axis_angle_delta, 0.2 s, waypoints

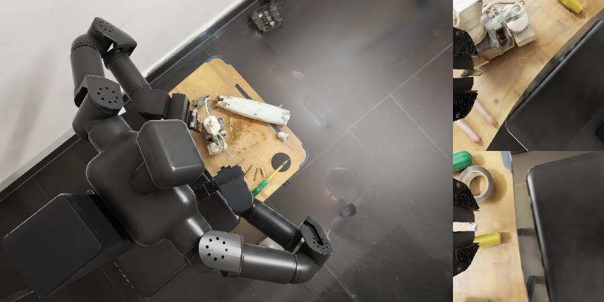R 173 -107 72, 1 0 -100, 20 98 0, 10. L 187 125 144, 3 -8 -100, -66 74 -8, 9. Camera 126 -145 1460, 8 9 -99, 77 -64 0

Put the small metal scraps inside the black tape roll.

right position: 0.0 -2.9 -0.9; rotation: -0.21 0.22 0.95 1.6; gripper: 0.0
left position: -0.5 -2.9 -0.2; rotation: -0.18 -0.02 -0.98 3.7; gripper: 0.0
